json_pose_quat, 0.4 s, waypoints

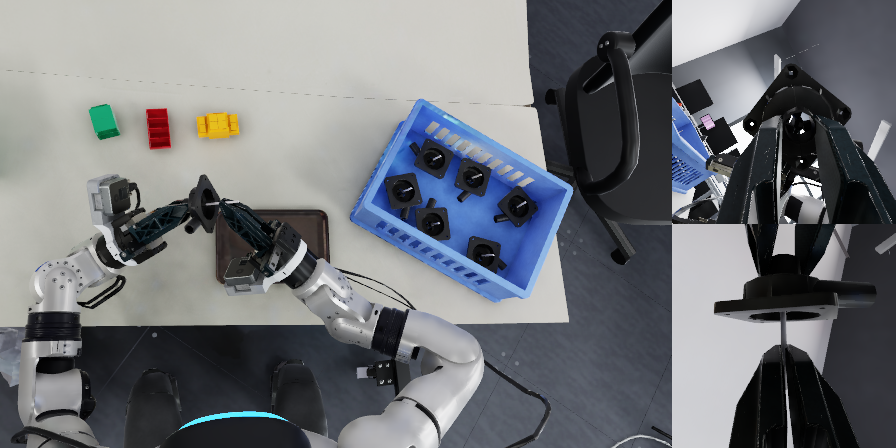R 299 1 202, 61 71 35, -72 31 62, 2. L 304 53 185, 32 -77 55, -45 39 81, 17. Camera 141 3 860, 20 -19 -96, -6 -98 18
{"right": {"position": [0.299, 0.001, 0.202], "rotation": [0.575, -0.040, 0.571, 0.585], "gripper": 0.002}, "left": {"position": [0.304, 0.053, 0.185], "rotation": [0.832, 0.475, 0.029, 0.284], "gripper": 0.017}}

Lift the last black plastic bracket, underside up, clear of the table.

{"right": {"position": [0.299, 0.009, 0.202], "rotation": [0.574, -0.036, 0.574, 0.582], "gripper": 0.000}, "left": {"position": [0.304, 0.054, 0.186], "rotation": [0.833, 0.473, 0.029, 0.284], "gripper": 0.000}}
